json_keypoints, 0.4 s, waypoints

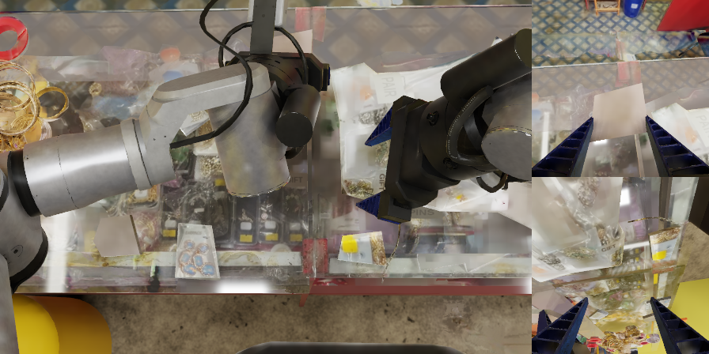R 350 -92 100, 1 36 -93, -98 17 6, 80. L 519 10 62, 63 -14 -76, -9 -99 11, 65. Camera 154 4 893, 24 4 -97, 0 -100 -4
{"right": {"points": [349.2, -136.2, 212.0, 399.0, -101.0, 97.3, 301.0, -83.8, 103.3]}, "left": {"points": [443.3, 26.9, 153.4, 515.5, -31.8, 66.6, 523.3, 51.9, 57.7]}}

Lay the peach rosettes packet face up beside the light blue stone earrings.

{"right": {"points": [359.8, -106.4, 247.7, 441.7, -61.4, 157.3, 347.2, -66.3, 124.7]}, "left": {"points": [437.5, 86.0, 194.8, 491.0, 13.1, 108.7, 485.3, 75.2, 80.0]}}
